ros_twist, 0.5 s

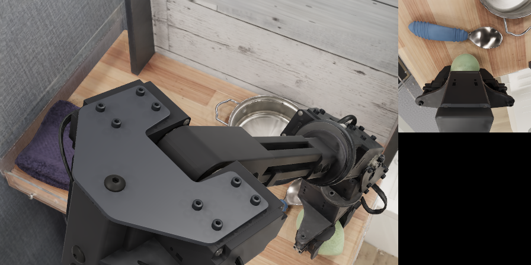R 287 -114 28, 1 -1 -100, 95 -32 1, 44. Camera -7 -115 606, 50 26 -83, 46 -89 0

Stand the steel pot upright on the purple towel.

twist: {linear: {x: 0.000, y: 0.000, z: -0.004}, angular: {x: 0.00, y: 0.01, z: 0.01}}
gripper: {position: 0.056}
